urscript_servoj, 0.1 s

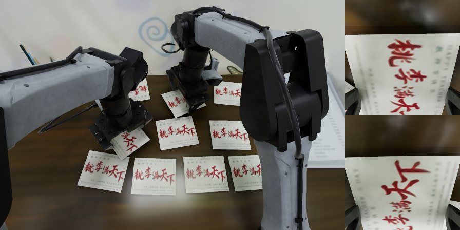R joints 14 132 108 -69 -6 83, 413 -106 23, -9 9 -99, -93 -36 5, 89. L joints -28 112 77 -57 0 -61, 307 66 30, -3 1 -100, 55 -84 -2, 89. Camera 59 -3 554, 49 -10 -87, -11 -99 5
servoj([0.2484, 2.3125, 1.8875, -1.2091, -0.1125, 1.4458]) # right
rq_move(24) # right
servoj([-0.4875, 1.9523, 1.3492, -0.9936, 0.0063, -1.0717]) # left
rq_move(25) # left

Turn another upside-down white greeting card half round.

servoj([0.2343, 2.2304, 1.7943, -1.1014, -0.1270, 2.0043]) # right
rq_move(36) # right
servoj([-0.4830, 1.9632, 1.3585, -0.9805, 0.0031, -1.6609]) # left
rq_move(35) # left
